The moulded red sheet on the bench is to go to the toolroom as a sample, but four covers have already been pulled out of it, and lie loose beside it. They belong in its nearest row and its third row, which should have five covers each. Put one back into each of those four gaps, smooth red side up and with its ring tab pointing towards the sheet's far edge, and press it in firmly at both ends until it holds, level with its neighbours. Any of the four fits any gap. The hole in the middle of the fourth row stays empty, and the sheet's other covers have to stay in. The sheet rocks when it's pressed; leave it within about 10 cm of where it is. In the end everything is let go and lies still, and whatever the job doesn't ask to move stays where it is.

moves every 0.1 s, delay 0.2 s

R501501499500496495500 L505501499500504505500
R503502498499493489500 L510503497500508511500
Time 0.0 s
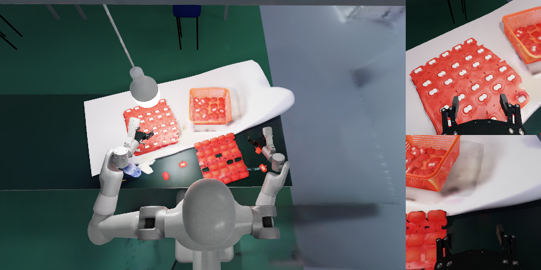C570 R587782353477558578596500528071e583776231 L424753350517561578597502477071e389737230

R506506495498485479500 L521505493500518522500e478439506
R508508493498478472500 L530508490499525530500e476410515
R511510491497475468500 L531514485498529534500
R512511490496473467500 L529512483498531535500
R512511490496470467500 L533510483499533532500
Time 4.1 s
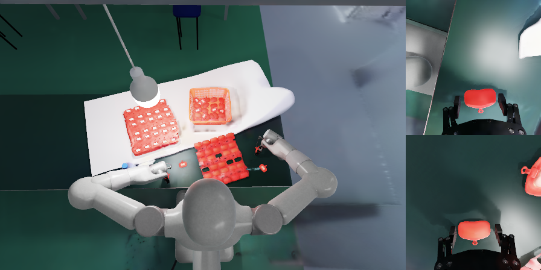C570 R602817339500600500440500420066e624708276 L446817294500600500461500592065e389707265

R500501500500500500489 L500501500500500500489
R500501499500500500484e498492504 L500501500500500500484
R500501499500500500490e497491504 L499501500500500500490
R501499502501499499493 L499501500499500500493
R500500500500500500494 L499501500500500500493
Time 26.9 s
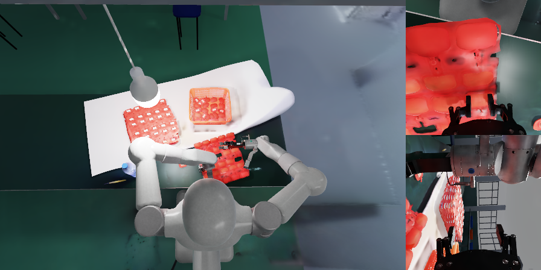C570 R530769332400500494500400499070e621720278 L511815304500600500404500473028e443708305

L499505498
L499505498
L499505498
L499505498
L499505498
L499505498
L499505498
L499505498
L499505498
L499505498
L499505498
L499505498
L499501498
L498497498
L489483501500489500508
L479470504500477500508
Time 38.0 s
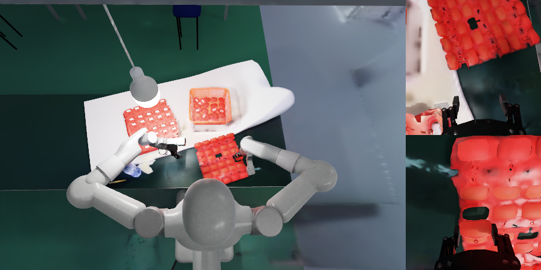C570 R565807324499600500405499469052e620701281 L472782328558582501501500400069e390702266

hold
hold
R501504499
R502507498500501500500
R501511498500502499500
R501514498
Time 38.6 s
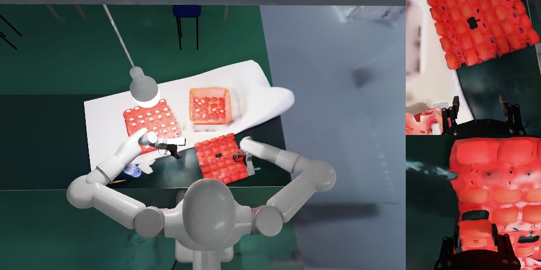C570 R565809324498600500405498469052e620702281 L472782327557582501501500400069e390702266

R501513497
R500510498
R500506499
R500504499
R501502499
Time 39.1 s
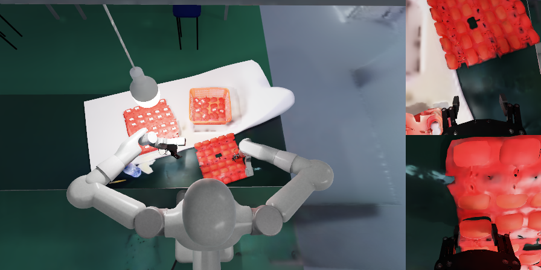C570 R565813324499600500404499471052e619704282 L472782327557582500501500400069e390702266

hold
hold
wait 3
R500500500500501500514
R500500500500501500507
R500497500
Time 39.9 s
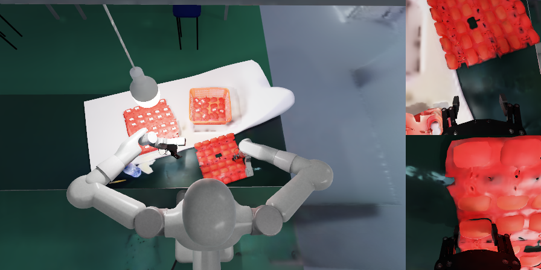C570 R565814323499600500404499471053e619704283 L472782327557582500501500400069e390702266

R500494500
R500491500
R500489501
R500492499500499500469
R501495496501499499469
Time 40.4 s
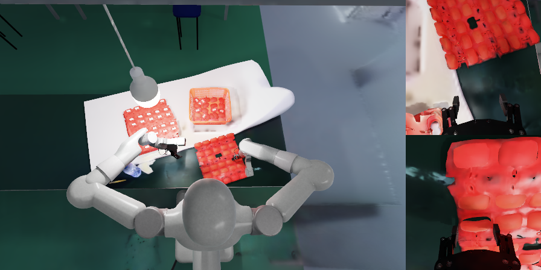C570 R565813323499600499404499472059e619704282 L472782327557582500501500400069e390702266

R500497497501499499479
R500498499500500500495
R500503501
R500507501
R499510500
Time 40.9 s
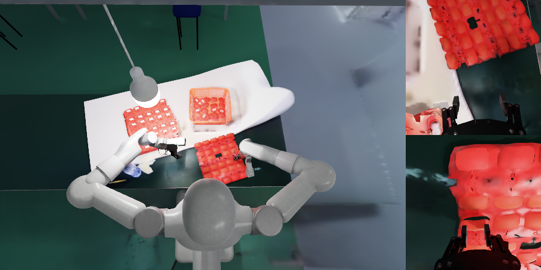C570 R566810322500600500405500470029e620703281 L472782327557582500501500400069e390702266

R499510499
R499509499
R499509499
R499508500
R500506499
